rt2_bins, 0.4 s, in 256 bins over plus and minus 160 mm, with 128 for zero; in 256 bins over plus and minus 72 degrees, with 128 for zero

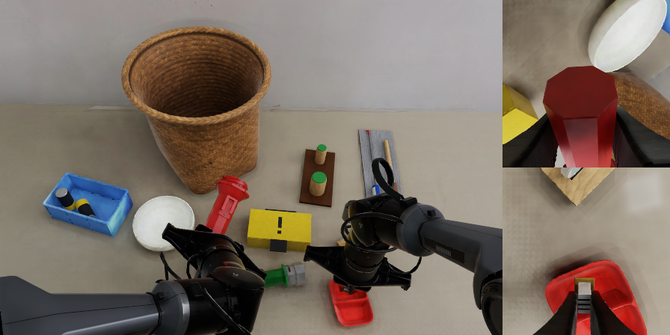R 283 -185 36, 1 2 -100, -28 -96 -2, 8. L 318 47 114, 70 24 -68, 20 84 50, 34. Camera -15 -27 723, 63 1 -78, 2 -100 0

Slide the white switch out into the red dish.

0 128 128 128 128 128 128 244 128 128 128 128 128 128 255
